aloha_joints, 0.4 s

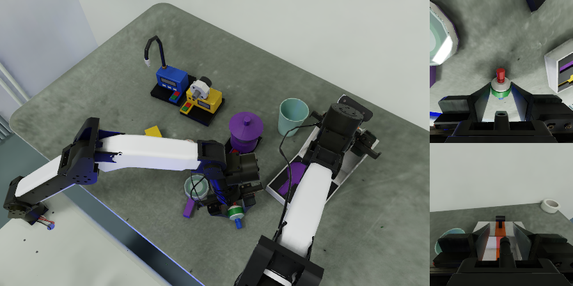R joints 8 118 99 -9 13 8, 610 -270 194, 87 -13 -48, -15 -99 0, 48. L joints -51 141 125 -59 12 -99, 313 -140 24, -3 -32 -95, 74 -65 20, 44. Camera 80 -241 821, 40 29 -87, 59 -81 0
[-0.888, 2.462, 2.175, -1.023, 0.203, -1.728, 0.50, 0.137, 2.052, 1.730, -0.158, 0.232, 0.133, 0.54]

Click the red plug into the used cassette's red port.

[-0.900, 2.361, 2.139, -1.049, 0.122, -1.653, 0.35, 0.175, 1.881, 1.504, -0.100, 0.078, 0.037, 0.54]
